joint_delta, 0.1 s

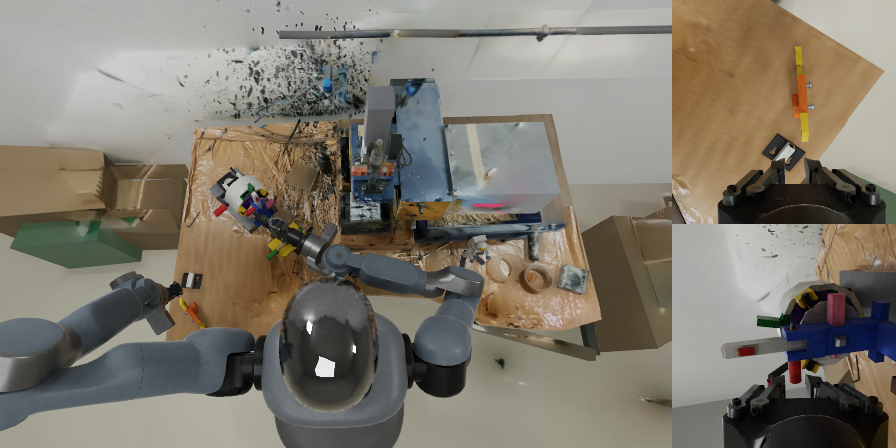R joints -25 66 -45 108 134 18 9, 424 236 207, 52 84 -12, -15 -5 -99, 22. L joints 53 53 29 -135 34 -10 10, 201 473 154, 23 11 -97, -53 85 -3, 21. Camera -16 -15 1283, 36 1 -93, -1 -100 -1

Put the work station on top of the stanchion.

R500500500500500500500499 L513502499498494503499501
